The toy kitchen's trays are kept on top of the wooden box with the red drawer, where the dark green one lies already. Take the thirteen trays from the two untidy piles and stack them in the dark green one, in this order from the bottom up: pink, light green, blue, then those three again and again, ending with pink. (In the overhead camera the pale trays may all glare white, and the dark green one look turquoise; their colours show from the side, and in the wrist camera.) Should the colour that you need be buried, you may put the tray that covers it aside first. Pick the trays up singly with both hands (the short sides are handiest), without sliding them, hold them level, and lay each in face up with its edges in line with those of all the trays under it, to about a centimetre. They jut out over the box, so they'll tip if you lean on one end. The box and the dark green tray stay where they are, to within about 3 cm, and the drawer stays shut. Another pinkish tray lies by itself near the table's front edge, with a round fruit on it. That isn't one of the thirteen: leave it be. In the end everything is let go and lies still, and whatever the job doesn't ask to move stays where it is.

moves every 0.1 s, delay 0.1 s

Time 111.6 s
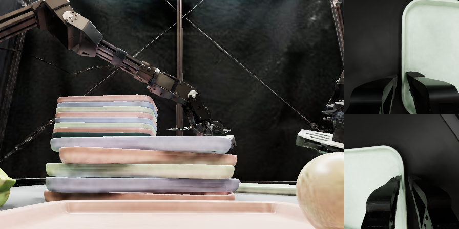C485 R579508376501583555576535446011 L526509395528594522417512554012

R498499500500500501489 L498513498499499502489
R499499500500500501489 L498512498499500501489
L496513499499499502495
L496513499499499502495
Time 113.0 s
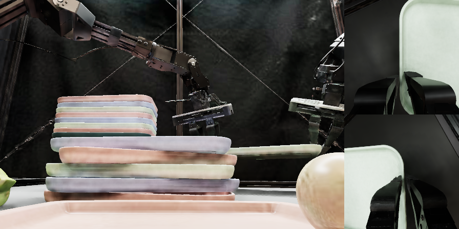C485 R577487378497584555581534453005 L523487392524595521413512548006

R477435514501495502497 L472432502501493499495
R469437515501495502497 L465435502501492499495
R463439516501495501497 L459438501501492499495
R455445516500494501497 L451445501500491500495
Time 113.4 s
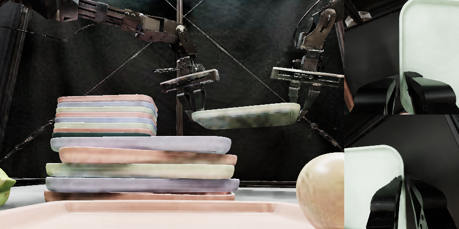C485 R569466382493584555585534459005 L514465392523594524410512541006

R451450516500493501497 L446451500500491500495
R445456517500492502497 L442459500500491500495
R442461517501492502497 L439464500500491500495
R438469517501492501497 L436473499500491500495
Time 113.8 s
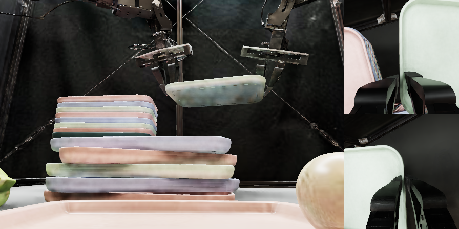C485 R552450387488584553588534467004 L496449391520594526406512532006

R436476517501493501497 L434480499500491500495
R434483516501492501497 L432490498500492500495
R433488517501493501497 L432497499500492501495
R434494517501493501497 L433504499500492501495
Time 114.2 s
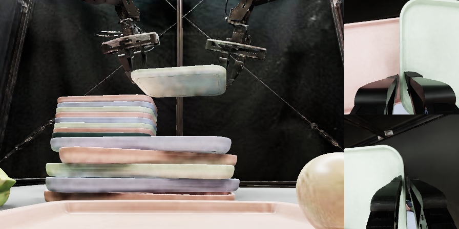C485 R529444392482584551591534476004 L473442390518594528403512522006

R435498516501493501497 L434509500500492501495
R438500516501494502497 L437513500500493501495
R439502515501494501497 L439517501499493501495
R445504514501495501497 L445519500499494501495
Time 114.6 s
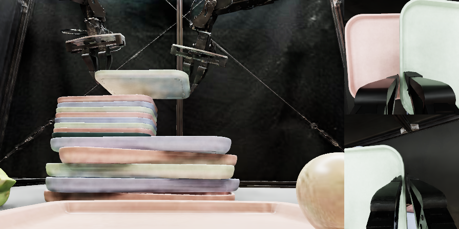C485 R505447396478584549593533484005 L450444390516594530402512513006

R450504514501496502497 L449521500499495501495
R459503512501496502497 L459521500499495501495
R467502511501497502497 L467522501499496501495
R483496509 L481516501
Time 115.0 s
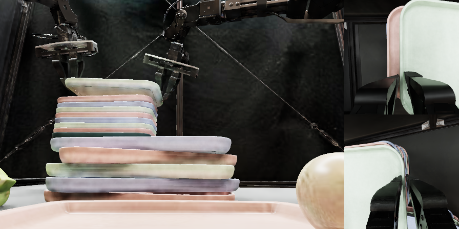C485 R488452400476585547594533490005 L433449390514594532401512506006

R493490506 L492510502
R500487505 L498507501
R502487504 L499506502
R502486504502500502497 L500506501
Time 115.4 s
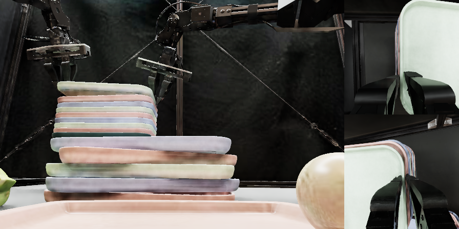C485 R484454400475585547594532490005 L429451390514594532401513505006

R501485505502500503497 L500506502
R501487504502500502497 L499505501
R501487504502500503497 L499504501
R501488503501500503497 L499503500
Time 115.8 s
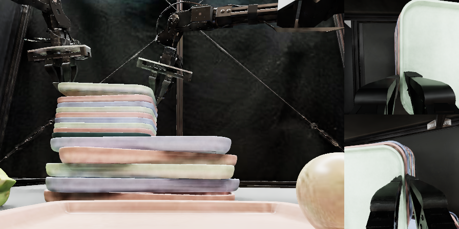C485 R485454401476585547594532491005 L430452390514594532401513505006

R501489502 L499502500
R501491501
R501491501
R501494501
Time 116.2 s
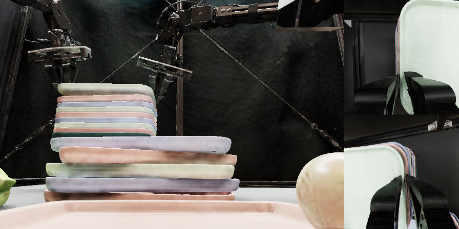C485 R485453401475584547594533491005 L430452390513594532401512505006

R501496501
R501497501
R501497502
R501497502
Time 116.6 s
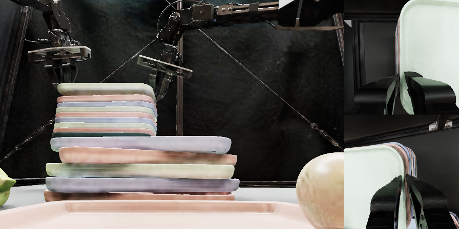C485 R485452401474584547594534492005 L429452390513594532401512505006

R501498501
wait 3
R501503501501501500497 L500505501
R501506502 L500509502501501499495
R501509502502501499497 L501512503
R501511501 L500513503
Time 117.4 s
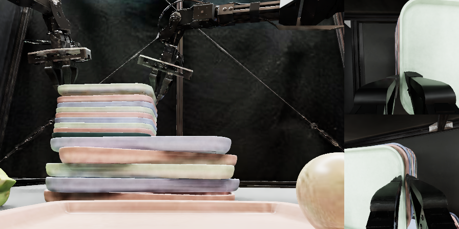C485 R485452401474583548594534492005 L430453391514594532401513506006

R500509500 L500509501
R500506499 L500506499
R500503499500501499514 L500503499500500500514
R500504499500501499510 L500503499500500500508
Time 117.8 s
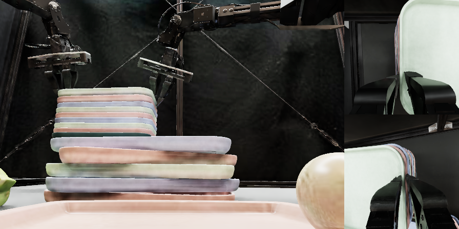C485 R485453402474583549593535491006 L430456391514594532401513506007

R500506499500500498506
R496512493499498497500 L501499501
R494513490499497497500 L501498501
R494511490499498498500
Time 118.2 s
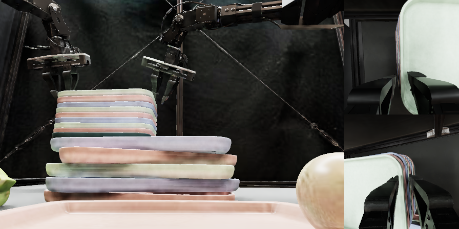C485 R487451404474582551593536489014 L429457391513594532401512506014

R495509491499498498507 L501497500501500499507
R498506494499498498507 L500496501501500499507
R501495498499499498508 L498489501501500500508
R503486499500500499505 L497483501501500500505
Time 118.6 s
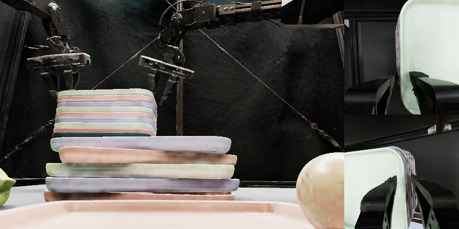C485 R486452402474583550593535490021 L429456391513594532401512507021

R511484493 L496475493500500499500
R517487485 L496471486500500497500
R524490474499500500500 L498474476499501497500
R528497468 L502478469499502496500
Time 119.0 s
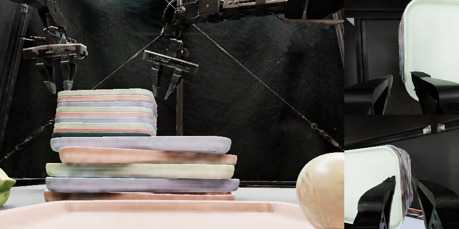C485 R490448399476583550594534490024 L427451387513594531401512506024

R529509460 L510487462498502496500
R530516455499501501500 L514495459497502496500
R528524449 L518510456496503497500
R527529447 L521520457496503497500
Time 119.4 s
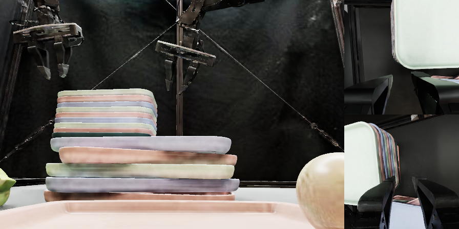C485 R499450385475584549593535488024 L430447374518594528402517507024

R525534445499500499500 L526529458496503497500
R524537445 L530535460496503497500
R522540445499500499500 L532541463497503497500
R521542445499500499500 L533545464497503498500
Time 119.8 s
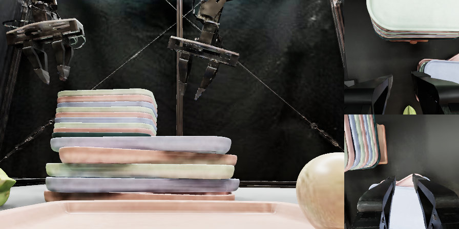C485 R507461366475584548592536486024 L439457359523595522403522508024

R520543447499500498500 L533548467497504498500
R519542448 L533548469496504498500
R518540453499500498500 L531545473497503498500
R517538456 L529542475497502498500
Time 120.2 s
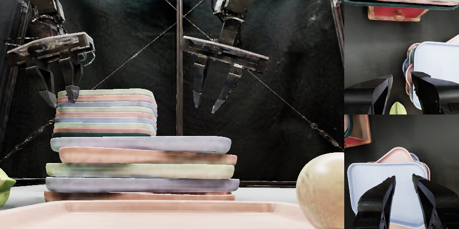C485 R512473346475584547592537484024 L451473348527595517404526510024

R514535465 L524535480498502498500
R513533471501500496500 L520529483498502499500
R510525485501501496500 L511517490
R508517495501500496500 L505508495
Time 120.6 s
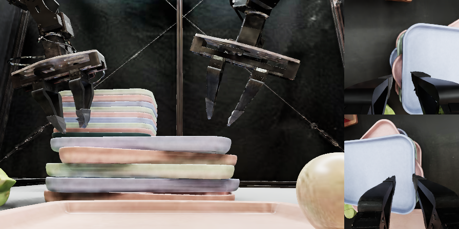C485 R515481333473585546591538484024 L459485341529594514405528511024

R507513502501500496500 L501503499
R506511504501501496500
R506511503501501497500
R505511503501501497500
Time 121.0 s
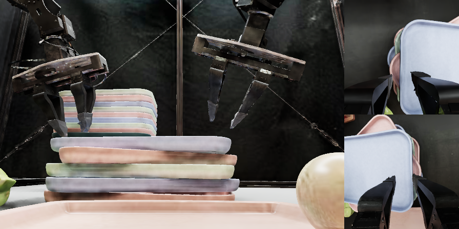C485 R515482332474585546591537484024 L460486341530594514405528511024

R504508502
R503505502
R502503502
R502502502
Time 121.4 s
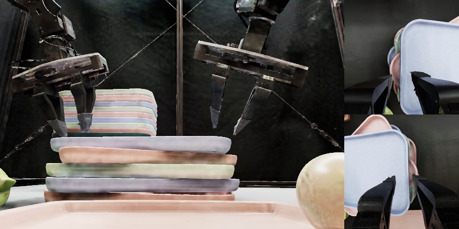C485 R517485332476585547592535484024 L460486341529595514405528511024

hold
hold
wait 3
R499505500 L501505500
R498510500 L503510500
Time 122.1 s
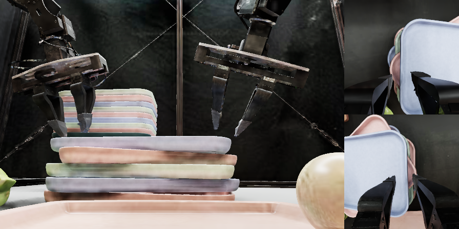C485 R517485333476585547592535484024 L460486340529595514405528511024

R497515500 L504514500
R497517500 L504515500
R497515499 L503513500
R498513499 L503511499
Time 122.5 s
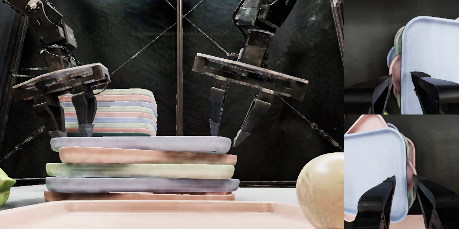C485 R516490333476585547592535483024 L461491340529595514404527511024

R498509500500499499494 L502508499500500499494
R499507500500499499494 L501506499500501500494
R499504500500500500489 L500504500500501500489
R500502500500500500492 L499503500500500501492
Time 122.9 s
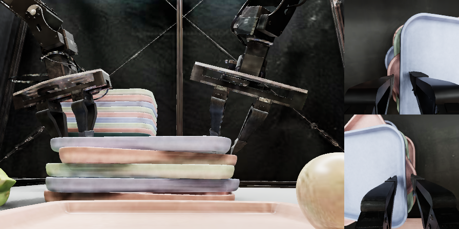C485 R515493333476585547592535483018 L462493340530594514405528511018

R500501500500500500495 L499502500500500500495
L498502500
hold
L498502500
